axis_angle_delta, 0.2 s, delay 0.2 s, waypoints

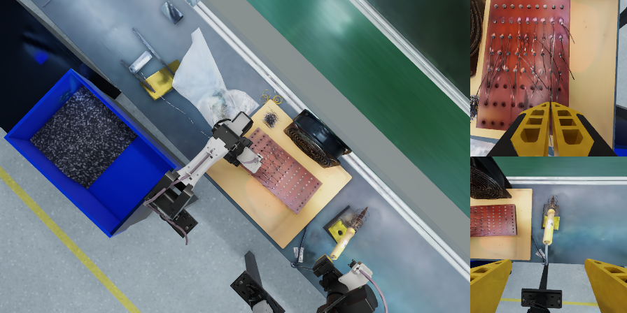R 278 -267 299, 46 3 -89, 3 -100 -1, 94. L 334 169 87, 5 -50 -86, -99 -11 0, 1. Camera 254 151 1415, 4 4 -100, 71 -71 0

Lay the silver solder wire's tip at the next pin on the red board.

right position: 0.0 0.0 0.0
left position: 3.0 -1.3 0.6; rotation: -0.93 -0.13 0.34 6.0; gripper: 0.0
